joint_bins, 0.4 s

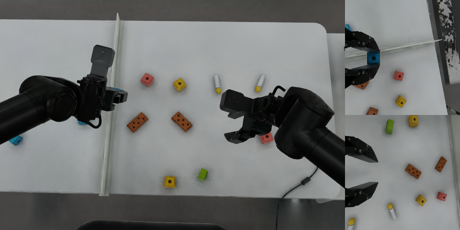R joints -50 -49 66 -94 -12 37 43, 440 -188 65, 11 36 -93, 98 -20 4, 52. L joints -77 40 -96 -83 105 29 36, 532 156 81, 44 -11 -89, -23 -97 0, 31. Camera 116 -23 1155, 31 1 -95, 2 -100 0

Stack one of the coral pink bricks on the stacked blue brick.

115 112 142 162 152 50 167 134 126 120 121 114 113 134 120 48
